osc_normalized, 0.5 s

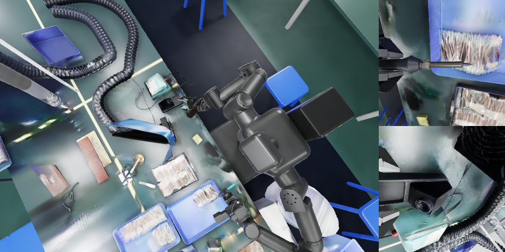R 167 -499 71, 56 -61 -56, -13 -73 67, 60. L 238 131 150, -8 -46 -88, 10 -89 45, 21. Camera 341 -102 1505, -9 -16 -98, -85 52 0

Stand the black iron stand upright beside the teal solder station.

[-0.057, 0.084, 0.304, 0.456, -0.069, 0.038, -0.36, 0.000, 0.000, 0.000, 0.000, 0.000, 0.000, 1.00]
